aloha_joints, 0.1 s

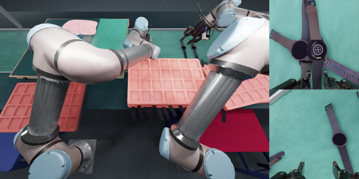R joints 65 -42 58 -100 -67 -188, 793 -418 89, 8 41 -91, -29 -86 -41, 59. L joints 54 -38 67 -132 -79 228, 780 -33 -1, 29 4 -96, -95 -13 -29, 27. Camera 120 0 649, 40 0 -91, -1 -100 0
[0.939, -0.662, 1.178, -2.305, -1.373, 3.975, 0.30, 1.130, -0.738, 1.017, -1.747, -1.163, -3.282, 0.68]

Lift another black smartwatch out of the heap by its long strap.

[0.940, -0.662, 1.175, -2.303, -1.375, 3.976, 0.28, 1.129, -0.736, 1.017, -1.746, -1.161, -3.281, 0.68]
